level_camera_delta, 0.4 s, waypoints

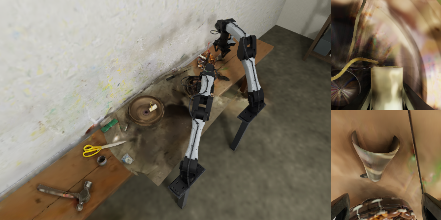R 394 1104 1330, -1 100 3, 49 3 -87, 75. L 257 1159 1001, 8 95 31, 99 -2 -17, 31. Camera 1182, 0 80 60, 100 0 0

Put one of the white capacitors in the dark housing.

R500512509503504497501 L495490507504498503508
